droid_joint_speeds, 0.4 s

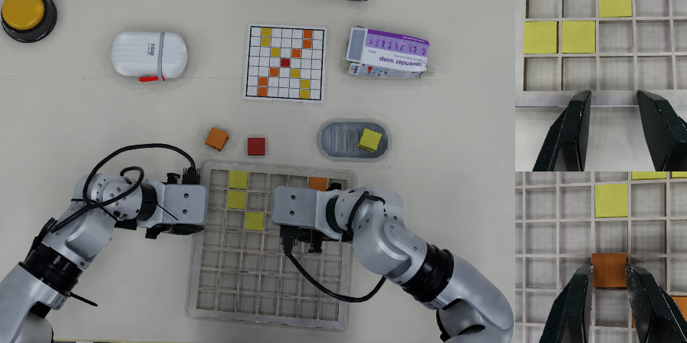R joints -37 -35 40 -23 -4 65 65, 220 -34 22, -3 53 -85, 99 -9 -9, 25. L joints -35 58 -41 -4 -12 15 -65, 236 103 18, -6 -59 -80, -99 10 0, 34. Camera 141 3 864, 18 2 -98, -1 -100 -2

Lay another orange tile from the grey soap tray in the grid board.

[-0.02, -0.02, 0.01, 0.04, 0.00, -0.03, 0.03, 0.79, 0.01, 0.00, 0.00, -0.01, 0.00, 0.00, 0.00, 0.59]
